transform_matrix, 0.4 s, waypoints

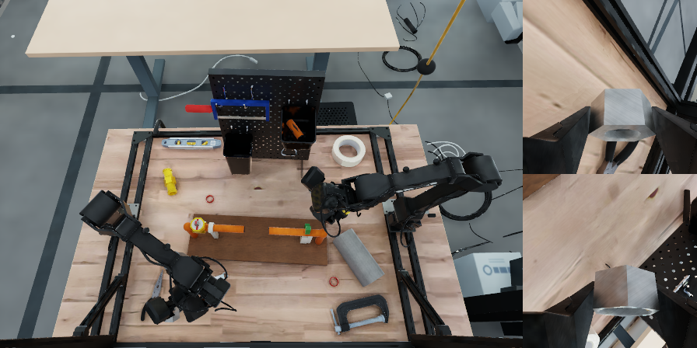R 78 -179 132, 52 39 -76, 39 68 62, 42. L -275 257 51, -52 45 -73, -45 59 68, 48. Camera -314 -31 1029, 45 2 -89, 0 -100 -3
right matrix: -0.757 0.394 0.521 0.078 0.621 0.682 0.386 -0.179 -0.204 0.615 -0.761 0.132; gripper: 0.042
left matrix: -0.731 -0.445 -0.518 -0.275 -0.675 0.588 0.447 0.257 0.106 0.676 -0.730 0.051; gripper: 0.048

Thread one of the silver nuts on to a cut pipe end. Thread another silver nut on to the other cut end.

right matrix: -0.740 0.473 0.477 0.066 0.668 0.596 0.446 -0.161 -0.073 0.649 -0.757 0.147; gripper: 0.029
left matrix: -0.790 -0.264 -0.554 -0.277 -0.548 0.710 0.442 0.255 0.276 0.653 -0.706 0.052; gripper: 0.029
